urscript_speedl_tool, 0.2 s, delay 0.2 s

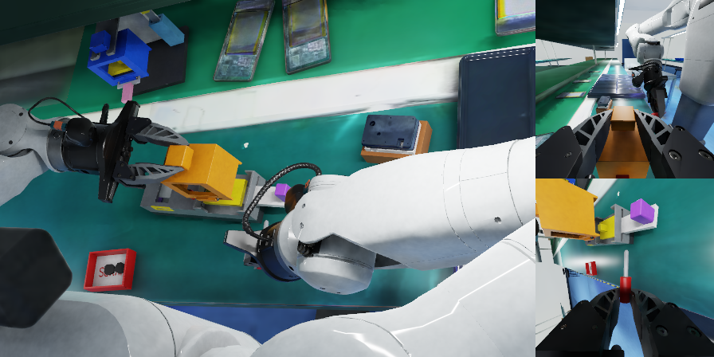R -376 731 240, -70 69 17, 68 72 -16, 15. L -456 640 376, 95 21 -23, -23 0 -97, 30. Camera 817, -41 82 41, 89 45 0

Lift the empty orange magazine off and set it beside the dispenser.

speedl(in_tool([0.000, 0.000, 0.000, 0.00, 0.00, 0.00]), a=5) # right
rq_move(255) # right
speedl(in_tool([-0.001, -0.061, 0.013, 0.00, 0.00, 0.00]), a=5) # left
rq_move(255) # left
